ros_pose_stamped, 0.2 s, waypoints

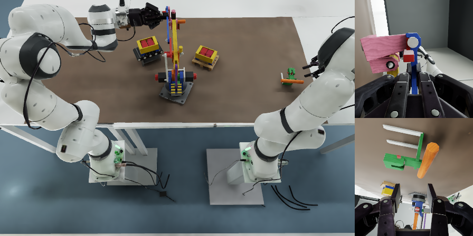R 370 -636 126, 11 70 -70, -99 -1 -17, 43. L 519 77 342, 4 -100 2, -6 2 100, 10. Camera -294 6 982, 42 2 -91, 1 -100 -2
right_pose: {position: {x: 0.3702, y: -0.6365, z: 0.1264}, orientation: {x: -0.677, y: 0.627, z: 0.214, w: 0.322}}
right_gripper: {position: 0.0432}
left_pose: {position: {x: 0.5195, y: 0.0767, z: 0.3417}, orientation: {x: 0.699, y: -0.008, z: 0.038, w: 0.714}}
left_gripper: {position: 0.0098}

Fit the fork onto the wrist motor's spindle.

right_pose: {position: {x: 0.3608, y: -0.6665, z: 0.1173}, orientation: {x: -0.641, y: 0.663, z: 0.247, w: 0.298}}
right_gripper: {position: 0.0435}
left_pose: {position: {x: 0.5193, y: 0.0765, z: 0.3417}, orientation: {x: 0.699, y: -0.008, z: 0.038, w: 0.714}}
left_gripper: {position: 0.0000}
